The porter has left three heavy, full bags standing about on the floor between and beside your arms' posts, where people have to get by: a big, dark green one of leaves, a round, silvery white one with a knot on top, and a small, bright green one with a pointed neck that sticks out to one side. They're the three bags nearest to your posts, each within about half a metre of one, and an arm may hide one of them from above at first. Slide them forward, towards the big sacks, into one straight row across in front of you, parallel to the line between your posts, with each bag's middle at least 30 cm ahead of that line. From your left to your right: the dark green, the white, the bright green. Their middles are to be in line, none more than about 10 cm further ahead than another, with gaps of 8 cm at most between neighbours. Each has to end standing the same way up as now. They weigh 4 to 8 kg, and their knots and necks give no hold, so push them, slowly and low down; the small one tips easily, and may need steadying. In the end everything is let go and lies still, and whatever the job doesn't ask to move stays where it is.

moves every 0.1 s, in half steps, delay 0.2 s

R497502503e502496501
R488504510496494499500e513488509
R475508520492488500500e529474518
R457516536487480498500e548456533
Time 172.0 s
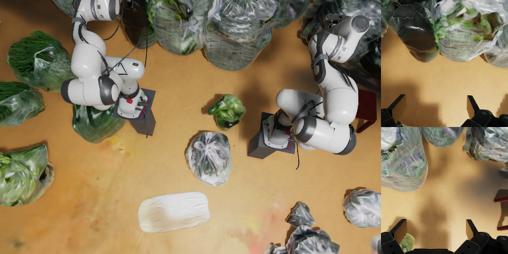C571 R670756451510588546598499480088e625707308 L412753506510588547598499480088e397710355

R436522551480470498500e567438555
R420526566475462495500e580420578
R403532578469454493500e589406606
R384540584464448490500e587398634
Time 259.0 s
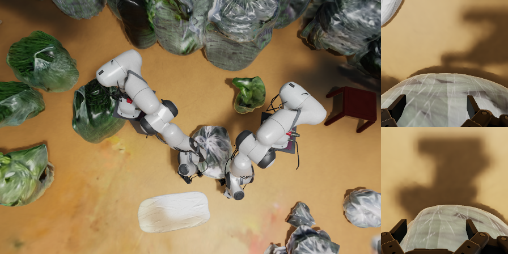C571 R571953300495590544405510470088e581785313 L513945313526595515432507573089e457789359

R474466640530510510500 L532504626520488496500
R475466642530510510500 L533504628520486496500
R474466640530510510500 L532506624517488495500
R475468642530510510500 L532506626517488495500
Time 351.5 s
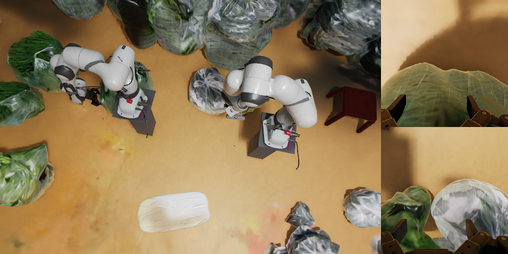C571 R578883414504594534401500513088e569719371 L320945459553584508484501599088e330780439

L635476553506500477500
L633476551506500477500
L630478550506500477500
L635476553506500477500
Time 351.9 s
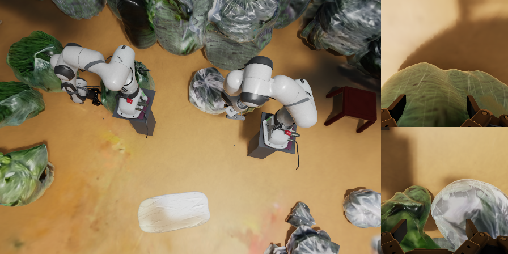C571 R578883414504594534401500513088e569719371 L321945459553584508484501599088e330780439

L633476551506500477500
L630478550506500477500
L637476550506500477500
L633476551506500477500
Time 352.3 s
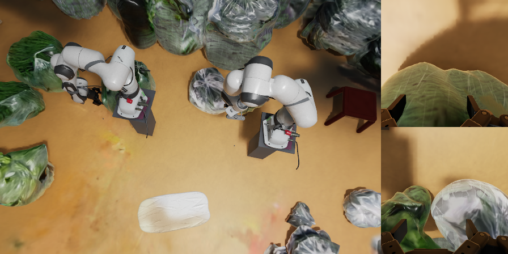C571 R578883414504594534401500513088e569719371 L322945460553584508484501599088e330780440

L632476549506500477500
L637476552506500477500
L633476551506500477500e506480534
L632476549506500477500e506480534
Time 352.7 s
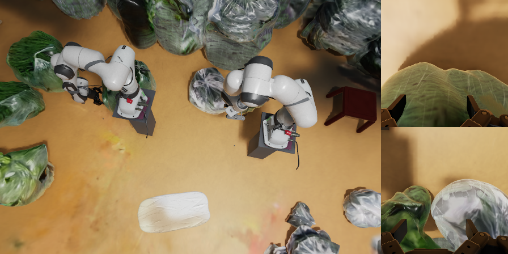C571 R578883414504594534401500513088e569719371 L323945460553584508484501599088e330779440

L635476551506500479500
L639476551504500480500
L634476549504500480500
L637476550504500478500
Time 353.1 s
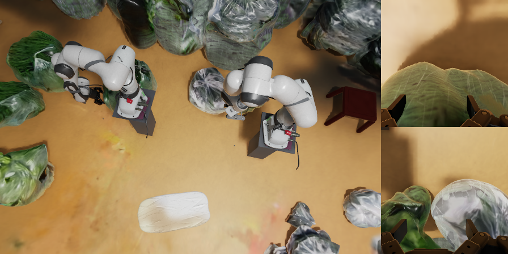C571 R578883414504594534401500513088e569719371 L326945461553584508484501599089e330779441

L632474547506500477500
L634474549506500477500
L639474549506500479500
L636474548506500479500
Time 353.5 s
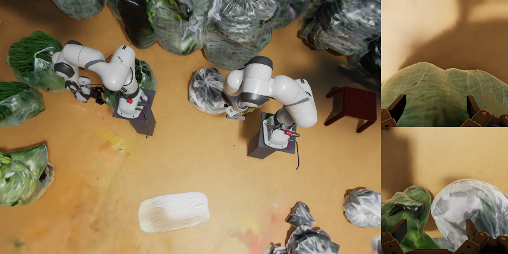C571 R578883414504594534401500513088e569719371 L328945462554584508484501599088e330778442

L634474549506500477500
L639474549506500477500
L500500500500500500500
hold
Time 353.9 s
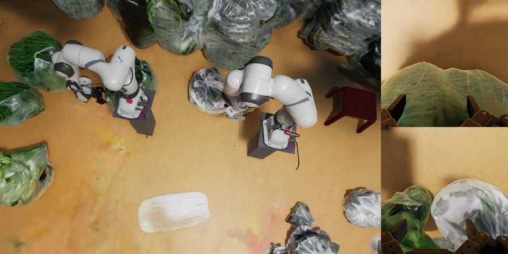C571 R578883414504594534401500513088e569719371 L329945462553584508484501599088e330778442

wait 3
L491504511501506498500
L477506522501510496500
L479506521501510498500
L484510528499514498500
L494512529499518496500
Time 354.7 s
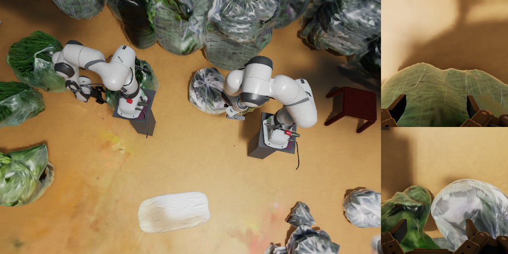C571 R578883414504594534401500513088e569719371 L327945464554583508486500599088e331779443

L501514529499520496500
L500512521497514497500
L503512516498512499500
L503510510498510499500
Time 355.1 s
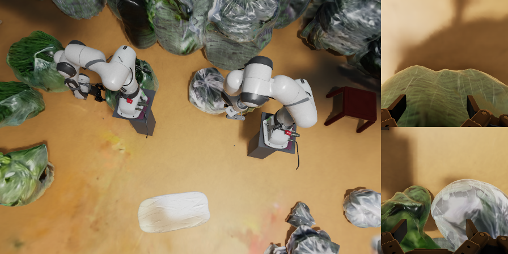C571 R578883414504594534401500513088e569719371 L326946469556583505494499600088e332782445

L505508509498512499500
L507508510497512497500
L508506512497512497500
L506506513496510499500
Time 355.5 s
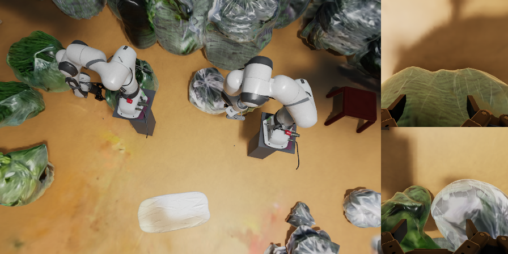C571 R578883414504594534401500513088e569719371 L327947471557582502498498600088e334784447

L506504506496508499500
L504504501496506499500
L503502497
L505502494
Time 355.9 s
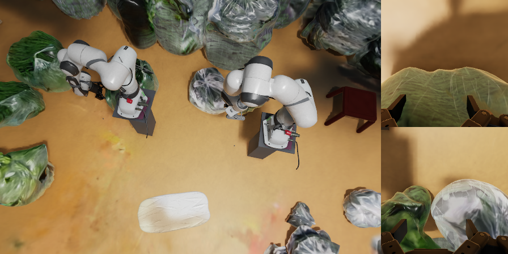C571 R578883414504594534401500513088e569719371 L327948473557582500502498600088e335785449

L505500494
L505500496
L505500496
L505500496
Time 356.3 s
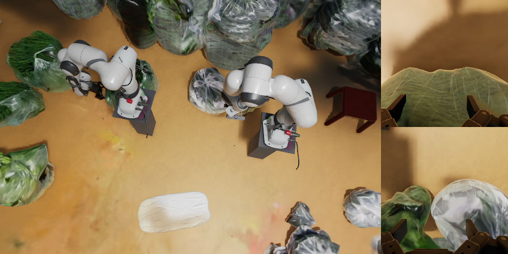C571 R578883414504594534401500513088e569719371 L327948473557582499502499600088e335786450

L505500496
L505500496
L506500498
L506500498
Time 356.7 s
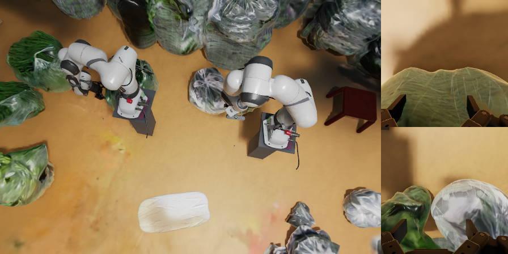C571 R578883414504594534401500513088e569719371 L327948473557582498503501600088e336786450

L506500498
L504500499
L504500499
L504500499
L504500499
L515498500501500496500
L524496503500500494500
L533492506501500491500
L543490510501500489500
L552488513502500487500
L561486515502500485500
L570482518503500482500
L578480522502500479500
L587478525503500476500
L596476527504500474500
L601476528505502475500
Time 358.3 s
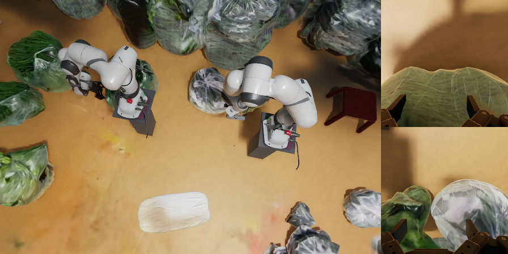C571 R578883414504594534401500513088e569719371 L328948473558582498502501600088e336786450

L603476529505502475500
L603476529506502477500
L605474528506502479500
L607474530506502479500
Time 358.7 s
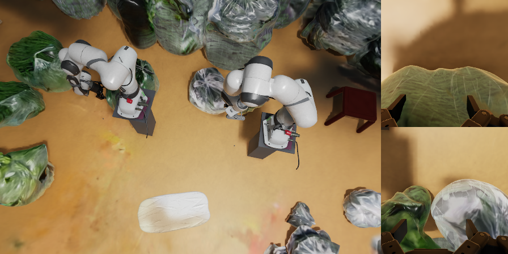C571 R578883414504594534401500513088e569719371 L329948473559581498501502600088e336786450

L610474531506502479500
L609474529505504482500e503474524
L607472530505504482500e504472526
L607472530505502484500
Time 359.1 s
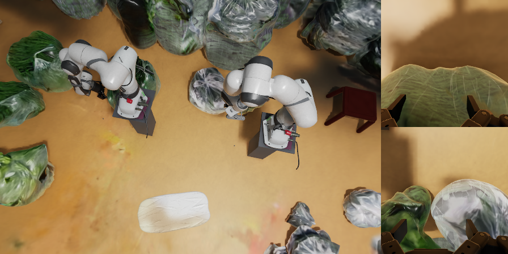C571 R578883414504594534401500513088e569719371 L333948474561580498501502600088e336786451

L609470529505502484500
L613470526505502484500
L617468527505502484500
L620468528505500484500
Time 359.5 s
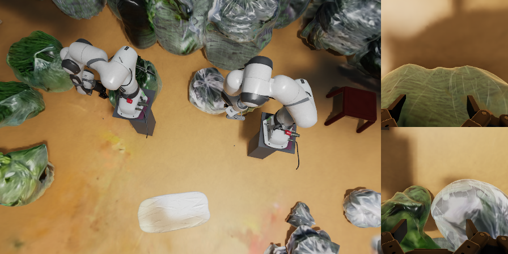C571 R578883414504594534401500513088e569719371 L336948475560580497502502600088e337786452

L622466529505500484500
L622466529505500484500
L623464531505500484500
L500500500500500500500
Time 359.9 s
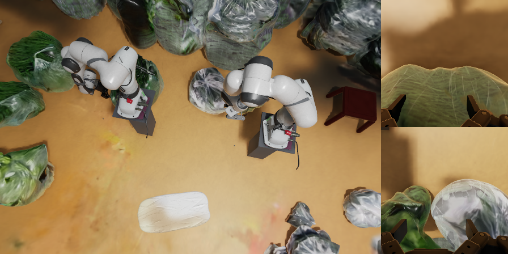C571 R578883414504594534401500513088e569719371 L340949476560580496503502600088e337785454

hold
L498500501
hold
L509496503501500498500
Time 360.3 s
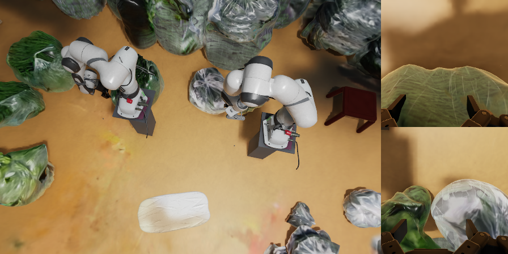C571 R578883414504594534401500513088e569719371 L340949476560580496503502600088e337785454

L519494507501500496500
L530492510502500493500
L541490512503500491500
L551486516503500489500
L560484517504500486500
L571480520505498484500
L579476524505498482500
L587470525507498481500
L597466529506498479500
L599464530506498479500
L604462531506498479500
L606460532506498479500
L609458534506498479500
L609458535506498479500
L607460534507500481500
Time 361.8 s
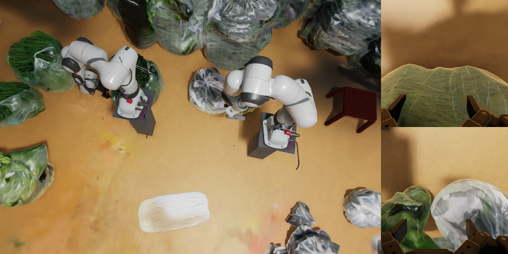C571 R578883414504594534401500513088e569719371 L342949476561579497503502600088e337785454

L605460535507500481500
L607462534507500483500
L609462535507500483500e503468524
L612462537505500484500e504468526
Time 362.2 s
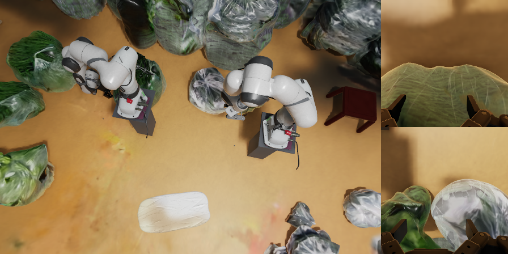C571 R578883414504594534401500513088e569719371 L345949476562578497503502600088e337785454

L612462537505500484500
L612460537505498484500
L609458535505498484500
L609456535505498484500
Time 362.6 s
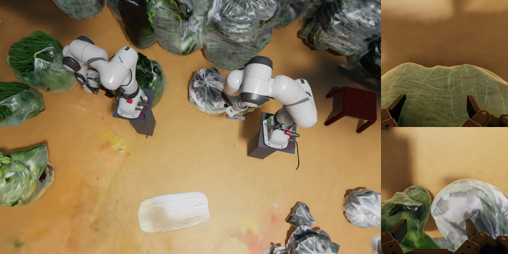C571 R578883414504594534401500513088e569719371 L348949478562578496503502600088e338785456

L609454535507498483500
L607454536505498484500
L609452535505496484500
L610454537506498486500
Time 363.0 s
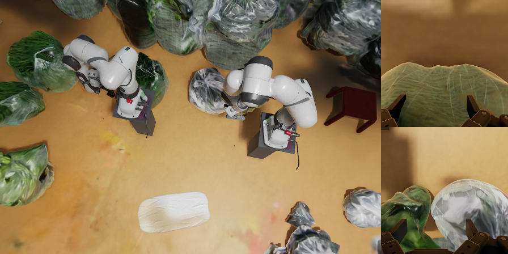C571 R578883414504594534401500513088e569719371 L352949478562578496504502600088e339784457

L612454537506498486500
L612454537505498484500
L612454537505496484500
L614456536505496484500e508468527
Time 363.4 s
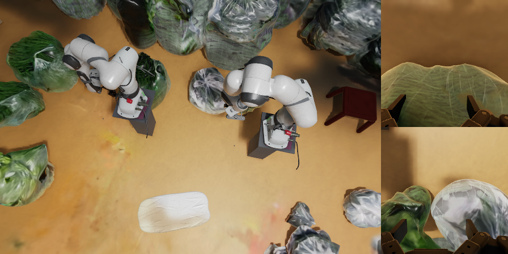C571 R578883414504594534401500513088e569719371 L355948479562579496504502600088e339783458

L612454537505496484500e508466527
L610452537505496484500
L609452535505498484500
L609454535505498484500
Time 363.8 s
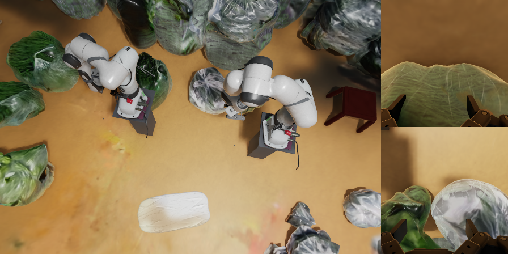C571 R578883414504594534401500513088e569719371 L359948480562578496504502600088e340783460

L609454535506498486500
L611456535506498486500
L613456534506498486500
L616458536505498484500
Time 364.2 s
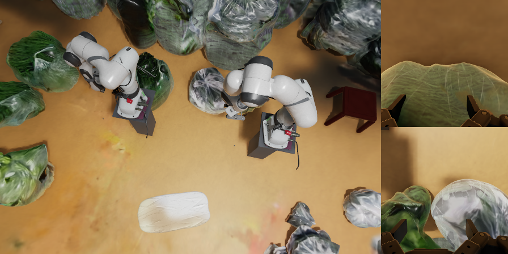C571 R578883414504594534401500513088e569719371 L362948481562578496504502600088e341782461

L616456536505498484500
L616456536505496484500
L614456536504496484500
L613456534504496484500e510472524
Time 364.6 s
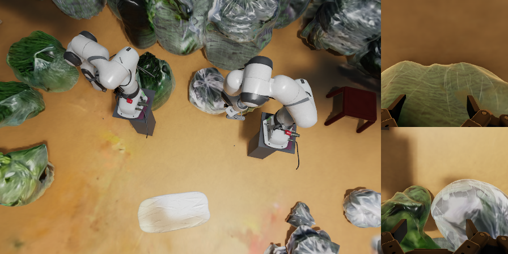C571 R578883414504594534401500513088e569719371 L366948482562578496504502600088e341782462

L611454535504496484500
L612454537504496486500
L609450535504496486500
L617452539504496486500e510468524
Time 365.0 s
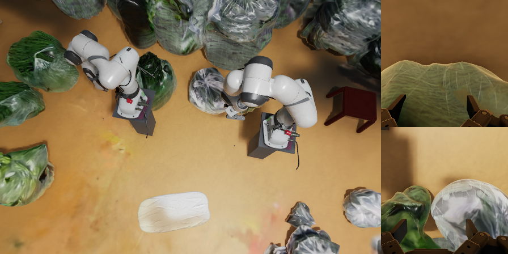C571 R578883414504594534401500513088e569719371 L368948483563578496504502600088e342781463

L623450540504496486500e513468528
L626450541504496484500
L621448540505496484500
L616450538505496484500
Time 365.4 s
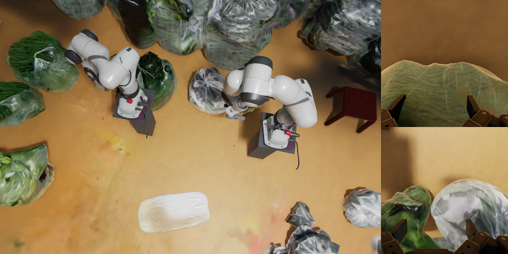C571 R578883414504594534401500513088e569719371 L371947484562578496504502600088e343781465

L607446536505496484500
L605448535504496486500
L603448535504496486500
L607448536504496486500
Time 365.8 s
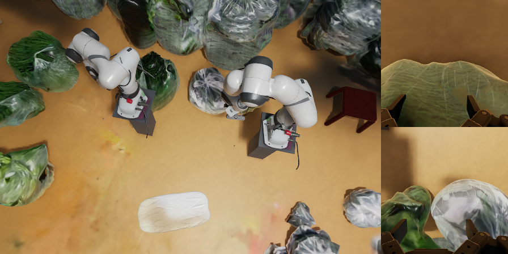C571 R578883414504594534401500513088e569719371 L375947485562578496504502600088e344780466

L612450537504496484500
L614450536504496484500
L616450536504496484500
L611448535504496484500e514470525
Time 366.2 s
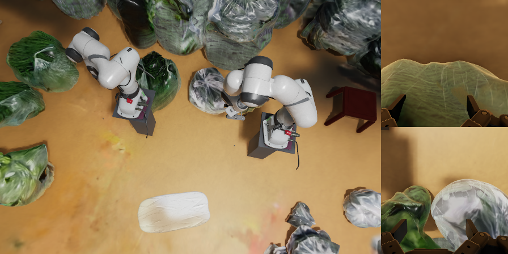C571 R578883414504594534401500513088e569719371 L378946486562578496504501600088e344780467

L613448534504496484500e514470525
L611448533502496487500
L613446534502496487500e514470525
L620446536502496487500e515470527
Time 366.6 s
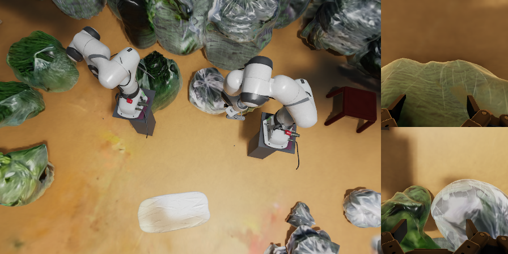C571 R578883414504594534401500513088e569719371 L380946487563578497504501600088e345780468

L622446536502498485500
L620448536504498484500
L615448534504498484500
L612450532504496484500
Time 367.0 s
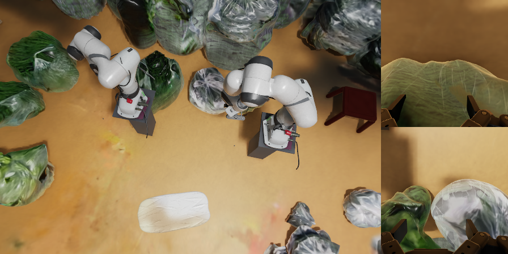C571 R578883414504594534401500513088e569719371 L385945488562578496504501600088e346779470

L607450530502496485500
L603448529502496487500
L602450527502496487500
L602450527502496487500
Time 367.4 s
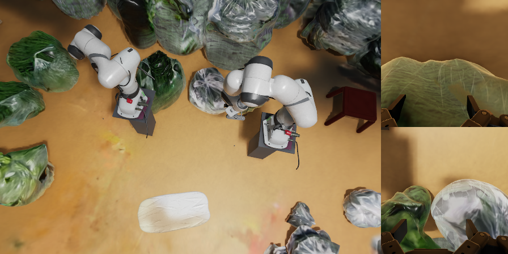C571 R578883414504594534401500513088e569719371 L388944490563578497505501600088e347779471

L605450528502496485500
L605450528502496485500
L602450527502496485500e515476523
L597452524502496485500e513476521
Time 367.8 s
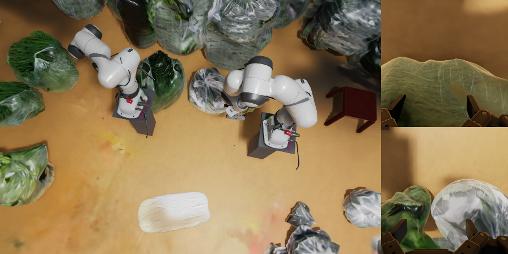C571 R578883414504594534401500513088e569719371 L389944490562578497504501600088e348779471

L593452524502496485500
L589452523502496485500
L500500500500500500500
hold
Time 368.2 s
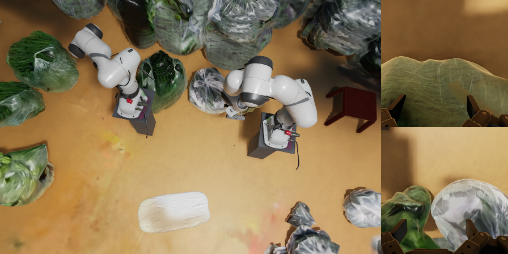C571 R578883414504594534401500513088e569719371 L391944491562578497504500600088e348779472

hold
hold
hold
Le499500498
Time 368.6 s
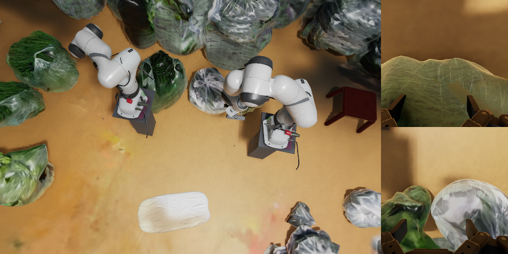C571 R578883414504594534401500513088e569719371 L391944490563578497504501600088e349779473

L501498504e497498497
L501498504
L501498504
L501498504
L501498504
L501498504
L501498504
L468474506
L433450506
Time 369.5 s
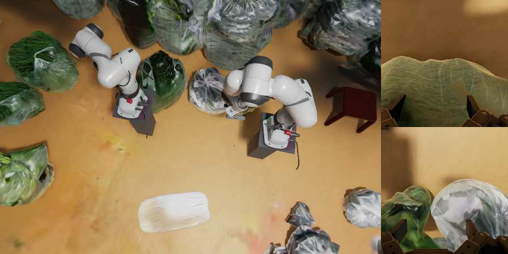C571 R578883414504594534401500513088e569719371 L391944490563578496504501600088e349778473

L406420508501498504500
L387394506
L385372500500498506500
L393362493498498507500
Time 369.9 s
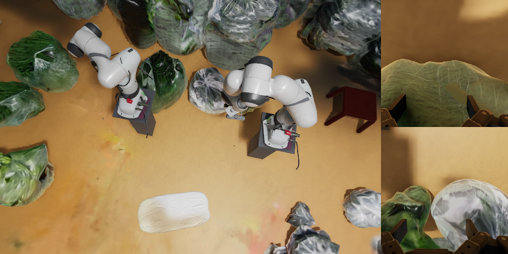C571 R578883414504594534401500513088e569719371 L383939492562579498505499600088e347772472

L409354490499500509500
L423348488497500509500
L437342486497500509500
L443338486497498509500
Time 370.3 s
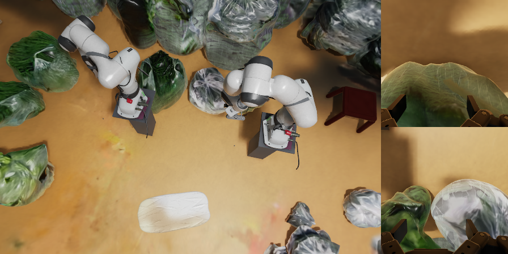C571 R578883414504594534401500513088e569719371 L369923493558581499505498600088e344756469

L454334485495498510500
L460332485495496510500
L470372484496496507500
L481412485495496506500
